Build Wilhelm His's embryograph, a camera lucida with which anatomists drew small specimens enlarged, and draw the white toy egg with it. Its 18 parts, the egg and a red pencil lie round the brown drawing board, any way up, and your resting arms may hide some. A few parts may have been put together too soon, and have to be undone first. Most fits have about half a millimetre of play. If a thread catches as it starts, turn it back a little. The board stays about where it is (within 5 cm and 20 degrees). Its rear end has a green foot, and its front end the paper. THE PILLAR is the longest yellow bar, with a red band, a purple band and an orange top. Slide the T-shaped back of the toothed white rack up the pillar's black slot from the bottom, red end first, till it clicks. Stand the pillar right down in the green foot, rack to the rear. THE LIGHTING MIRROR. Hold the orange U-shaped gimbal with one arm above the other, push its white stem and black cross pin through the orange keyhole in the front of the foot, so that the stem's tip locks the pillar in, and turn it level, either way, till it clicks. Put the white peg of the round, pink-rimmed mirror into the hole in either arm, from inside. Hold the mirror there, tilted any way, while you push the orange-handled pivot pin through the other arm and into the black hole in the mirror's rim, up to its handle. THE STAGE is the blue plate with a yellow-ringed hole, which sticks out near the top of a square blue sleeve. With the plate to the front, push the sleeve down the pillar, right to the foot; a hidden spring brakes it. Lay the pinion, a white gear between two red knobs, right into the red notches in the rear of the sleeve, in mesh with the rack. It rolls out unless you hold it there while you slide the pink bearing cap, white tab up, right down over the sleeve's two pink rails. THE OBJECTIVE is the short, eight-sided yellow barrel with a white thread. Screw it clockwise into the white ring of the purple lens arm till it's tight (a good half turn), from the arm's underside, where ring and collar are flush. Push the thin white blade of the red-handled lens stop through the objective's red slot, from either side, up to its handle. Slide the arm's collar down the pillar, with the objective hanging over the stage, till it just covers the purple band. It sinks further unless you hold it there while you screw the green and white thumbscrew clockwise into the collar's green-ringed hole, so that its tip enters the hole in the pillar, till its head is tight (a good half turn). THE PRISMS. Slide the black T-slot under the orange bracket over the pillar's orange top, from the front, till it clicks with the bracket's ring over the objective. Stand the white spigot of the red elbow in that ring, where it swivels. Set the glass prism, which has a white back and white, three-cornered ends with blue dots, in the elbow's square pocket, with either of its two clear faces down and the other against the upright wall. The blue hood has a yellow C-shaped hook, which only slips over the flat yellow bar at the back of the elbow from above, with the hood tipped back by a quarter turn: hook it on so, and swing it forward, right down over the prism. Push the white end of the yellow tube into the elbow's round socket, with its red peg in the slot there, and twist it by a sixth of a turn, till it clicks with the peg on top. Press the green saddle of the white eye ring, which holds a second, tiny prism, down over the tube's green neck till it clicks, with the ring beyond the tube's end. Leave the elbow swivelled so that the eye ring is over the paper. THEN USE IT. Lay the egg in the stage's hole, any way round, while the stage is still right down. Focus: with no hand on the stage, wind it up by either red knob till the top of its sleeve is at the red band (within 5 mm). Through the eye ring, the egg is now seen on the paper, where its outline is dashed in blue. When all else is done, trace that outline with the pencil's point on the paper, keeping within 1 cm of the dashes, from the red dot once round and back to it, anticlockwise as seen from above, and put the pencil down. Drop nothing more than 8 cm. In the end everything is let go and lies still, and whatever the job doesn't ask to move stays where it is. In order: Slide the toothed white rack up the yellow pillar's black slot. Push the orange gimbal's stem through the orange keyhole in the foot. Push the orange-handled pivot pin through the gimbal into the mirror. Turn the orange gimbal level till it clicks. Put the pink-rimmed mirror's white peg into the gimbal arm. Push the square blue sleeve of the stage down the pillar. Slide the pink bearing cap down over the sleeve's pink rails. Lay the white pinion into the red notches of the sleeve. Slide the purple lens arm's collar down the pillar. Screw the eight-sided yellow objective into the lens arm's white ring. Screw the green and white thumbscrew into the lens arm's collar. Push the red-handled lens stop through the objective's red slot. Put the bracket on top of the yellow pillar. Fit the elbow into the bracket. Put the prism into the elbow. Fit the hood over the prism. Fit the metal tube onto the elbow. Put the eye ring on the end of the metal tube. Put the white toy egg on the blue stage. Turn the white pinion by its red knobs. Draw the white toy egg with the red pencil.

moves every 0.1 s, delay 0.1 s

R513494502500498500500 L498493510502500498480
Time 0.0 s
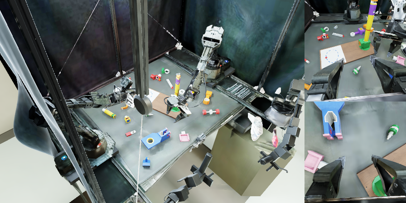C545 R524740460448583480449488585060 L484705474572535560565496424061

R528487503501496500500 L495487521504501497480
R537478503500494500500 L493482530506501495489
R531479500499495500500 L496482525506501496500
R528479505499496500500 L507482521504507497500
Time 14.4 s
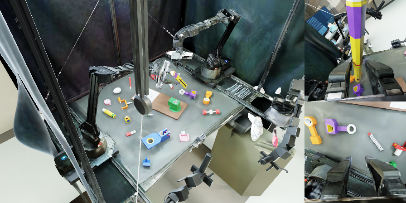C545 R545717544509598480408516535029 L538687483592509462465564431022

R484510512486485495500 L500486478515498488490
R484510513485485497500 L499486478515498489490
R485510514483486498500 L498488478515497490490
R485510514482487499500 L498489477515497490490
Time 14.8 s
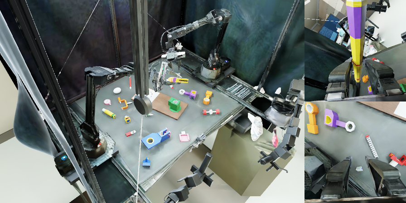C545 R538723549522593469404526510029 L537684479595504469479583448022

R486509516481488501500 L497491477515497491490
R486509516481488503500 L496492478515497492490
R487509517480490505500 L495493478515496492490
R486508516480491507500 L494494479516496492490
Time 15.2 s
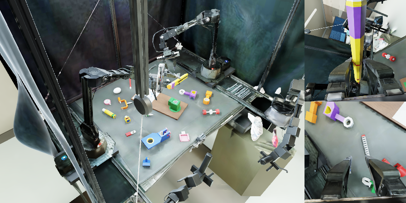C545 R533729556527584454404524487029 L535681475597500476493595469022

R488509514481492509500 L496495483508498495490
R490508510483493509500 L499497486
R492505506487495508500 L501499488497503500490
R496503499491497505500 L502500488497503500490
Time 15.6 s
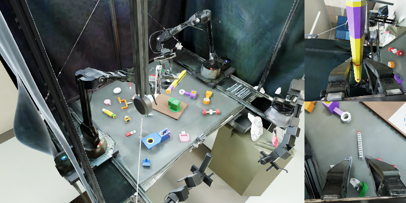C545 R528735562526576440404511473029 L533680473598497481499598482022

R500502494493499504500 L502499488497503500490
R501501492495499503500 L503499488497503500490
R503501492496500503500 L502499491498503500490
R505501492496500502500 L501500495
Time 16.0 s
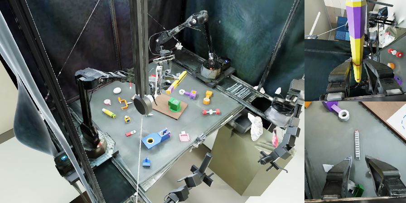C545 R527738562524573436405505469029 L534680472598497480499598481022

R506501492495499501500 L500500497
R506500492495499501500
R506499493496500501500
R505496494
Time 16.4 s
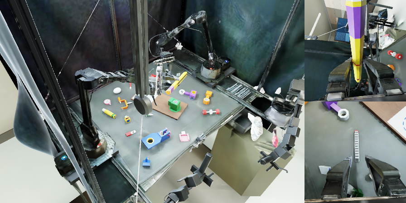C545 R527741560524571434405502468029 L534680471598497479499598480022

R505493495
R505493495
R505492495
R505493496
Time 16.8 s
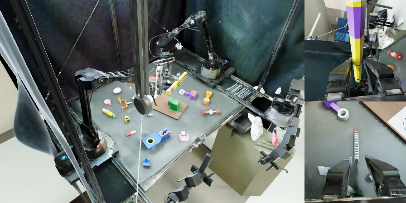C545 R527742560524571433405502468029 L534680471598497479498598480022

R504492497
R502494498
R500496499
R500498500
